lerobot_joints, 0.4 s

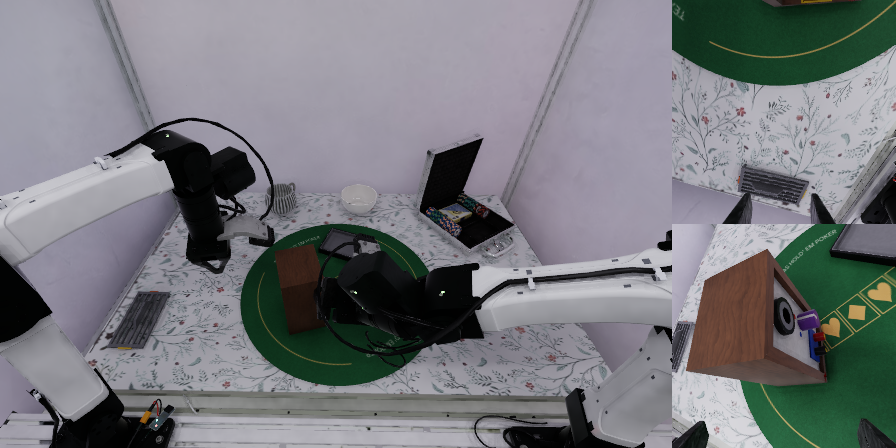R joints 74 92 65 -15 27 58, 192 4 173, 62 51 -60, 25 -85 -46, 88. L joints -36 95 95 -88 -7 40, 251 242 199, 10 7 -99, -96 -24 -11, 34. Camera -167 -1 655, 76 2 -65, 2 -100 0
{"right_j1.pos": 74.4, "right_j2.pos": 92.1, "right_j3.pos": 65.1, "right_j4.pos": -15.5, "right_j5.pos": 26.9, "right_j6.pos": 58.4, "right_grip.pos": 93, "left_j1.pos": -36.4, "left_j2.pos": 95.3, "left_j3.pos": 94.7, "left_j4.pos": -87.8, "left_j5.pos": -6.7, "left_j6.pos": 39.9, "left_grip.pos": 36}

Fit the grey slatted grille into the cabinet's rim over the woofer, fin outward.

{"right_j1.pos": 81.6, "right_j2.pos": 108.6, "right_j3.pos": 87.0, "right_j4.pos": -31.6, "right_j5.pos": 47.7, "right_j6.pos": 51.9, "right_grip.pos": 100, "left_j1.pos": -23.5, "left_j2.pos": 92.4, "left_j3.pos": 86.3, "left_j4.pos": -88.1, "left_j5.pos": -5.8, "left_j6.pos": 32.0, "left_grip.pos": 22}
